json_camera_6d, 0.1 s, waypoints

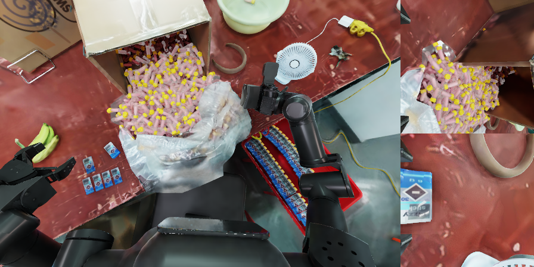R 255 -191 783, 6 -36 93, 99 10 -3, 84. L -427 49 515, 34 -62 71, 92 37 -12, 105. Camera 752, 0 -20 -98
{"right": {"position": [0.255, -0.191, 0.783], "rotation": [0.084, -0.929, -0.361, 0.995, 0.100, -0.027], "gripper": 0.084}, "left": {"position": [-0.427, 0.049, 0.515], "rotation": [0.192, -0.694, -0.694, 0.922, 0.371, -0.116], "gripper": 0.105}}

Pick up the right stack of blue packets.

{"right": {"position": [0.253, -0.190, 0.792], "rotation": [0.085, -0.929, -0.360, 0.995, 0.099, -0.022], "gripper": 0.055}, "left": {"position": [-0.427, 0.049, 0.515], "rotation": [0.192, -0.694, -0.694, 0.922, 0.371, -0.116], "gripper": 0.105}}
